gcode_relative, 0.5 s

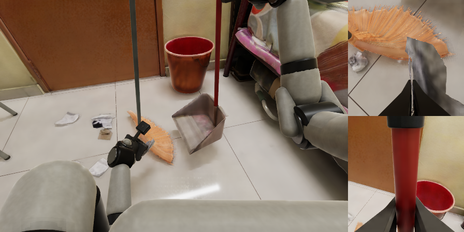R 720 -69 689, 85 51 -15, 52 -85 7, 18. L 479 196 156, 50 -32 -80, -58 -81 -4, 2. Base. Camera 64 56 798, 69 1 -73, 1 -100 0

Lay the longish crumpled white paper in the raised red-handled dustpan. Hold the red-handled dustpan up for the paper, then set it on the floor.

T1 G91 G1 X-16.8 Y-12.2 Z20.7 A-0.1 B-0.7 C3.5 S0.0
T2 G91 G1 X31.1 Y-45.6 Z33.8 A-0.2 B-0.9 C-1.6 S0.0
M100 (base) 0.0 0.1 0.0
